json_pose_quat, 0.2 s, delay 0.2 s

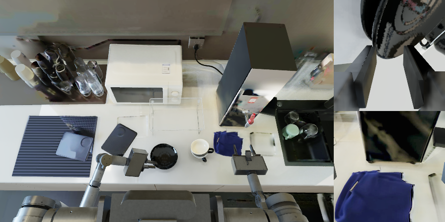R 362 -418 187, 91 0 -41, 1 -100 0, 80. L 291 57 66, 1 -85 -52, 70 -37 61, 21. Camera 25 -20 1368, 42 0 -91, 1 -100 0
{"right": {"position": [0.362, -0.418, 0.187], "rotation": [0.001, -0.839, -0.003, -0.543], "gripper": 0.080}, "left": {"position": [0.291, 0.057, 0.066], "rotation": [0.453, 0.807, 0.333, -0.181], "gripper": 0.021}}

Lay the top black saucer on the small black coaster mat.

{"right": {"position": [0.360, -0.416, 0.185]}, "left": {"position": [0.289, 0.049, 0.061], "rotation": [0.456, 0.806, 0.328, -0.183], "gripper": 0.020}}
